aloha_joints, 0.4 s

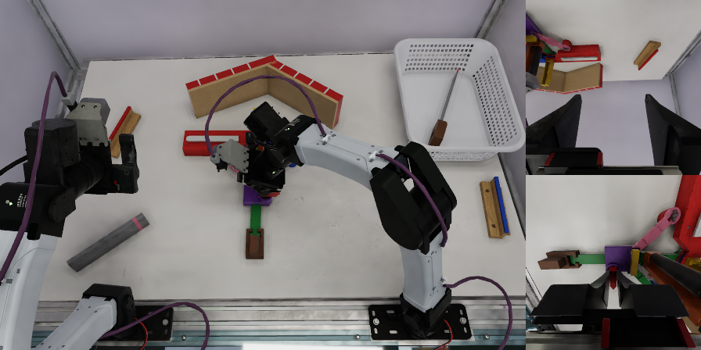R joints 43 112 84 -40 -20 -41, 285 17 57, 2 49 -87, 100 -2 0, 14. L joints -6 49 65 -56 -1 -1, 227 284 252, 76 -7 -64, 9 100 0, 83. Camera -177 -14 929, 50 3 -87, 0 -100 -3
[-0.109, 0.863, 1.142, -0.984, -0.017, -0.010, 0.94, 0.757, 1.957, 1.469, -0.705, -0.353, -0.717, 0.15]

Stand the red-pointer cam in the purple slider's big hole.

[-0.109, 0.863, 1.142, -0.984, -0.017, -0.010, 0.94, 0.756, 1.960, 1.461, -0.706, -0.353, -0.718, 0.41]
